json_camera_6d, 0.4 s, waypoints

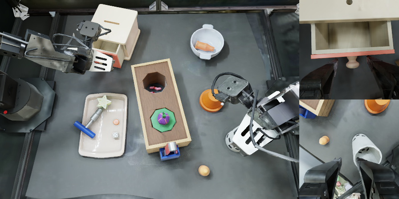R 233 86 508, 2 37 93, 74 -63 23, 26. L -168 -136 744, 21 -21 95, 96 25 -16, 51. Camera 696, -4 -37 -93
{"right": {"position": [0.233, 0.086, 0.508], "rotation": [-0.675, -0.681, 0.283, 0.737, -0.634, 0.235], "gripper": 0.026}, "left": {"position": [-0.168, -0.136, 0.744], "rotation": [0.202, -0.946, -0.252, 0.956, 0.246, -0.157], "gripper": 0.051}}

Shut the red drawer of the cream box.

{"right": {"position": [0.252, 0.094, 0.505], "rotation": [-0.694, -0.662, 0.283, 0.720, -0.650, 0.244], "gripper": 0.026}, "left": {"position": [-0.153, -0.185, 0.766], "rotation": [0.204, -0.947, -0.250, 0.959, 0.244, -0.143], "gripper": 0.052}}
